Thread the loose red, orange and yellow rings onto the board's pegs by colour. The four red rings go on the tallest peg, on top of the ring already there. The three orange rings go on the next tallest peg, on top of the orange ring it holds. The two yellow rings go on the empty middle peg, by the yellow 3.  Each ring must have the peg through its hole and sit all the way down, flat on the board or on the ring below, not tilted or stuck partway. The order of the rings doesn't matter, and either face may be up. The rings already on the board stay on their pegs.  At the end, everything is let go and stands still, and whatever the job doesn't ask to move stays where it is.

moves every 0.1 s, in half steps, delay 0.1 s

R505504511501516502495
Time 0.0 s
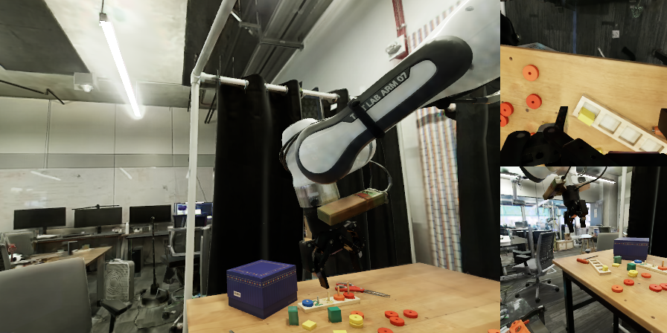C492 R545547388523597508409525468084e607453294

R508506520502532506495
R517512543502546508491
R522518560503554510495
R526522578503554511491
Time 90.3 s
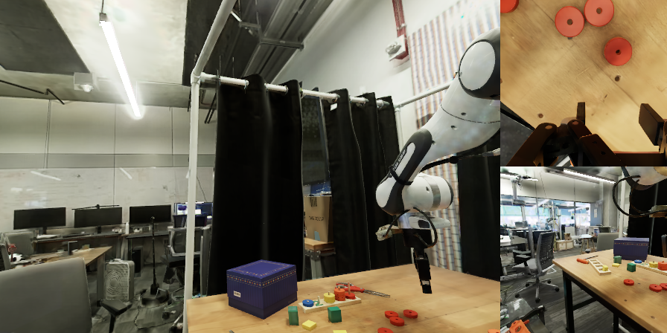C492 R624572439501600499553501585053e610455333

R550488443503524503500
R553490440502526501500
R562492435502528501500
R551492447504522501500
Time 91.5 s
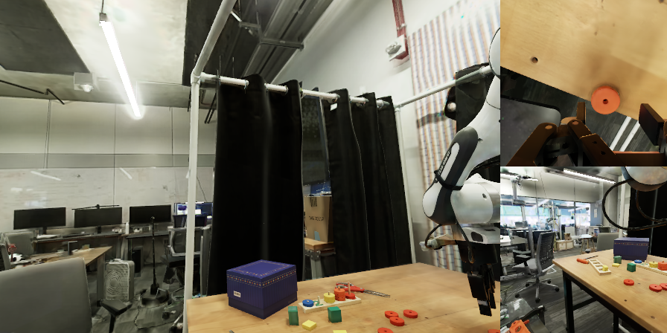C492 R646580418500600499580501560053e614453323

R510520491502516501500
R507514496502512499500
R506512500502514501500
R504512501501518502500
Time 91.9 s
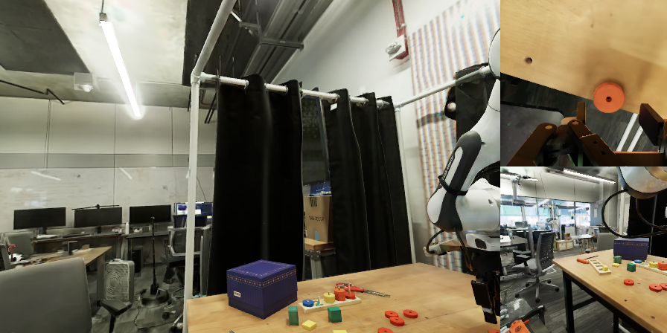C492 R647583416500600500585500553053e614453323

R504514501501522502500
R505516503501524502500
R503512503502520501500
R501506504502514501500
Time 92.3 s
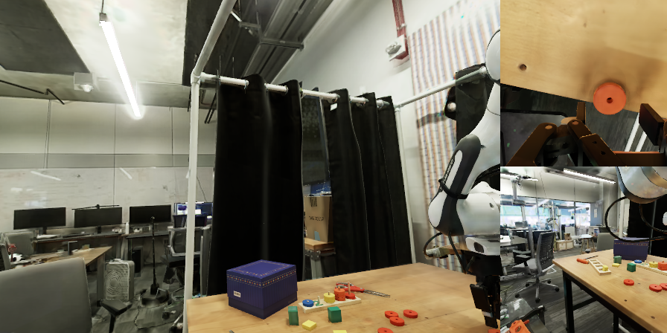C492 R648586416500600499589500546053e615453325

R501500504502508501500
R499498504
R499496504
R499496504
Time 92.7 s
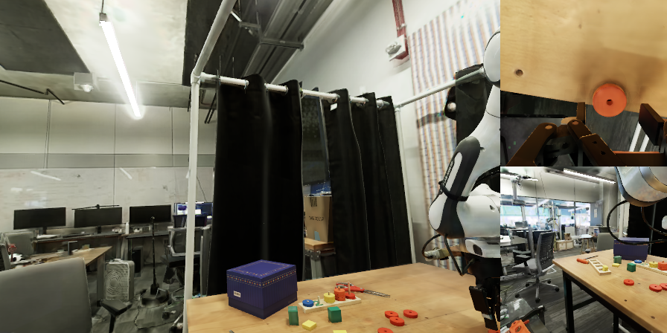C492 R648587416501600500591499542053e615453325

R499496504
R499496504
R499496502
R499496502
R497496503
R497496503
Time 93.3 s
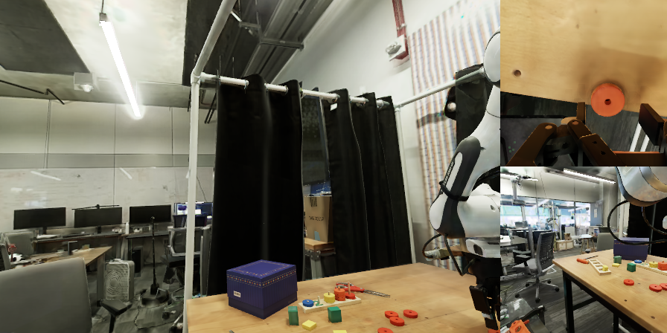C492 R648586416501600500591499541053e615453326

R497496503
R494508502
R494518502
R494526502
R494522502
R496522501
R496520501
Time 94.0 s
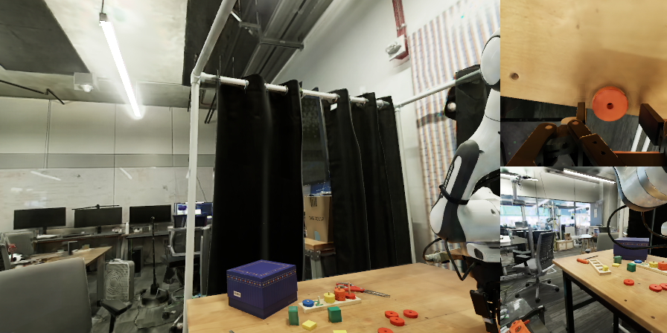C492 R648590416501600500591499541053e615454328

R496520501
R496516501
R496516501
R497516503
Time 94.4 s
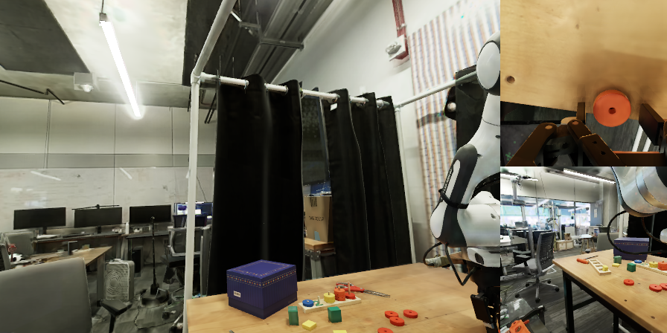C492 R648592416501600500591499540053e615454329

R497512503
R497508503
R496504501501496502460
R496502501501496502460
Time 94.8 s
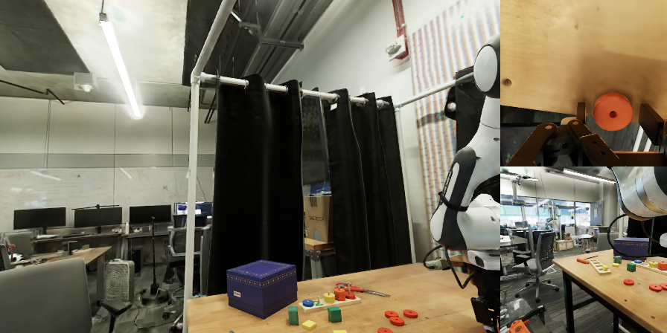C492 R648593416501600500592499540051e615454330

R496504501501498502460
R499506498499498502460
R499502496499498502464
R499502496499498502464
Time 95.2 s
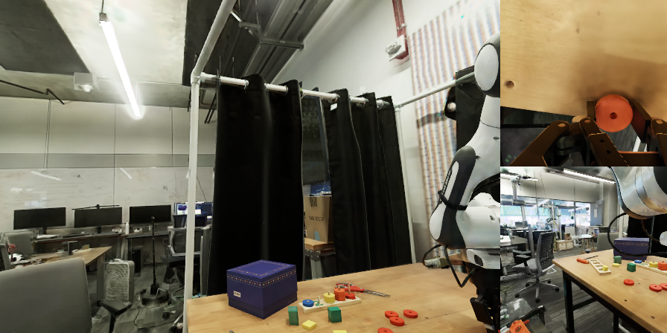C492 R648593417500600501592499540036e615454330

R499502496499498502464
R499502496
R499502496
R499502496
R499502496
R499502496
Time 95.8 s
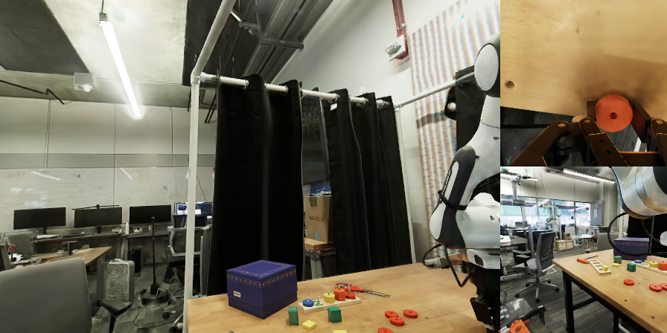C492 R648593417500600501592500540036e615454330

R499502496
R499502496
R499502496
R499502496
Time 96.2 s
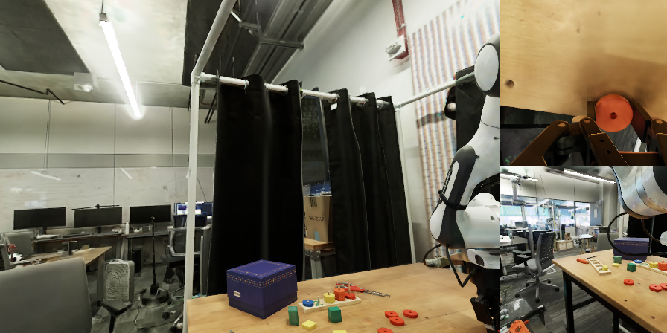C492 R648593417500600501591500541036e615454330

R499502496
R499502496
R499502496
R499484496
R499466496
R497436497498484501490
R496408501498470501490
R477380520499458498490
R459366536501452498490
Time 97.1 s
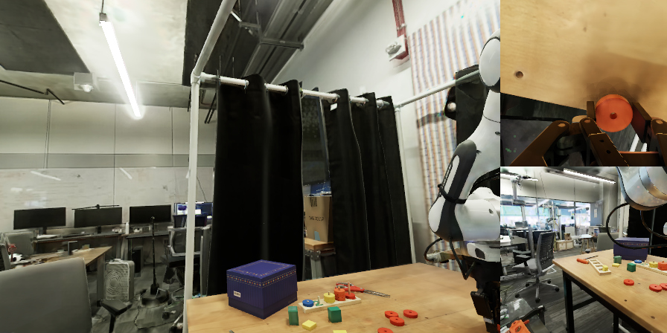C492 R647585418498600500586502550036e614453326

R439388548501456496490
R430416553499460496490
R429444555498462494490
R453468539496474495490
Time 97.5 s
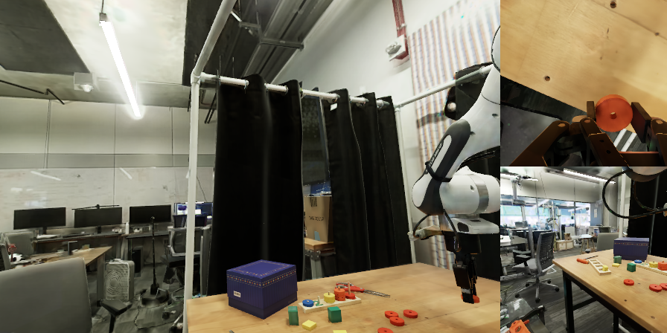C492 R636572425498600502574500568036e612452321

R455480543497474497490
R454488549497474497490
R443490561497470497490
R453492550497478497490
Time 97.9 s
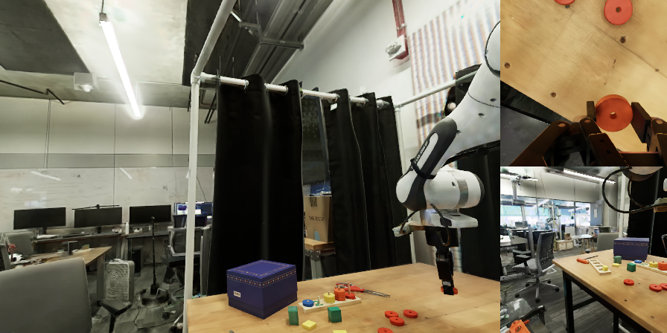C492 R630570430499600502565499576036e611453323

R447494554495478497490
R443494559496476499490
R434494566496472499490
R447494554498478499490
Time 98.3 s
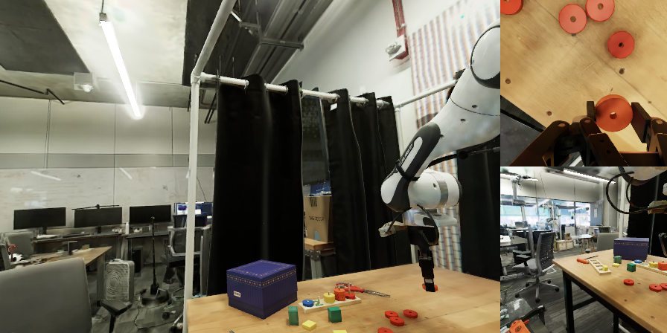C492 R622570438499600502555499584036e610454329

R446494556498478499490
R443494559498474499490
R432492567496470499490
R447492552496478499490
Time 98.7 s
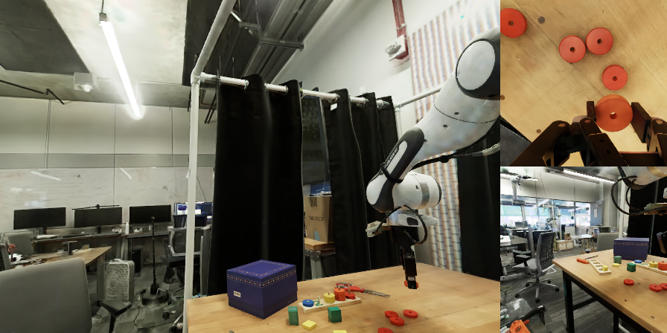C492 R612570446499600502542499591036e608456336

R444494555496478499490
R441494560498476499490
R432494567498472499490
R445494554498478499490
